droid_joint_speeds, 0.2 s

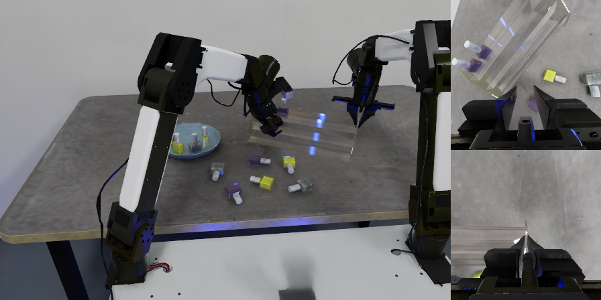R joints 1 111 91 -58 5 27, 417 -314 79, 17 -8 -98, -46 -89 0, 4. L joints -42 118 96 -37 3 37, 384 -46 94, 33 -38 -87, -94 -24 -25, 33. Camera -478 156 581, 84 -7 -53, -9 -100 -1

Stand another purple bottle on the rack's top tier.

[0.00, 0.00, 0.00, 0.00, 0.00, 0.00, 1.00, -0.05, 0.08, 0.18, -0.36, -0.09, 0.34, 0.61]
